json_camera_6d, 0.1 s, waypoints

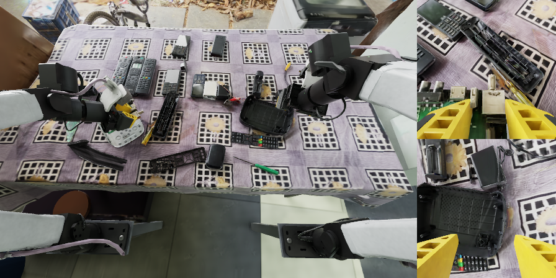R 265 -100 528, 4 4 100, 97 25 -5, 61. L -250 -80 549, 58 -5 81, 55 76 -34, 33. Camera 542, 0 -42 -91
{"right": {"position": [0.265, -0.100, 0.528], "rotation": [0.250, -0.968, 0.026, 0.967, 0.248, -0.049], "gripper": 0.061}, "left": {"position": [-0.250, -0.080, 0.549], "rotation": [0.597, -0.650, -0.471, 0.554, 0.758, -0.345], "gripper": 0.033}}

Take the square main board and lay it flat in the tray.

{"right": {"position": [0.288, -0.079, 0.550], "rotation": [0.349, -0.936, 0.050, 0.930, 0.339, -0.144], "gripper": 0.060}, "left": {"position": [-0.260, -0.073, 0.553], "rotation": [0.568, -0.684, -0.459, 0.605, 0.724, -0.331], "gripper": 0.000}}
